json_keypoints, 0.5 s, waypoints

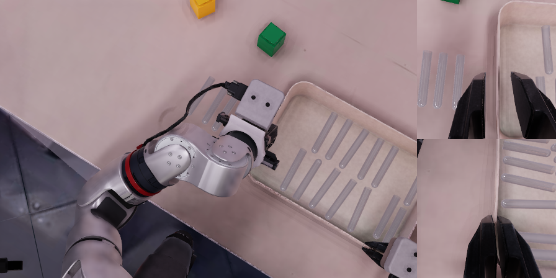R 246 -128 43, 5 76 -65, 99 4 13, 4. L 326 91 69, 66 -8 -75, 0 -99 11, 23. Camera 70 41 922, 22 13 -97, 49 -87 0
{"right": {"points": [239.0, -219.0, 120.7, 233.8, -128.2, 41.5, 257.3, -127.3, 44.5]}, "left": {"points": [247.2, 100.6, 158.8, 326.5, 70.0, 71.4, 326.4, 112.7, 66.9]}}

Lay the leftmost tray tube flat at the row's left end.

{"right": {"points": [239.0, -219.0, 120.7, 235.6, -128.1, 41.8, 255.4, -127.3, 44.3]}, "left": {"points": [232.6, 36.5, 146.7, 313.8, 8.3, 60.1, 313.0, 51.8, 56.3]}}
